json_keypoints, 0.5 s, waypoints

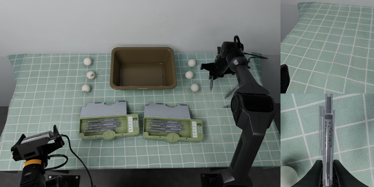R 461 -340 73, 5 -1 -100, -20 -98 0, 10. L 178 348 182, 86 29 -43, 30 -95 -5, 99. Camera 4 12 871, 42 -2 -91, -2 -100 1
{"right": {"points": [455.3, -339.1, 193.3, 464.2, -325.2, 73.5, 458.2, -354.4, 73.4]}, "left": {"points": [74.9, 313.3, 233.2, 195.5, 291.4, 179.1, 159.7, 405.0, 184.8]}}

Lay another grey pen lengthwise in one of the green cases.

{"right": {"points": [453.5, -339.4, 199.4, 460.6, -329.4, 79.5, 455.8, -351.6, 79.5]}, "left": {"points": [74.9, 313.2, 233.2, 195.5, 291.0, 179.1, 159.6, 405.1, 184.7]}}
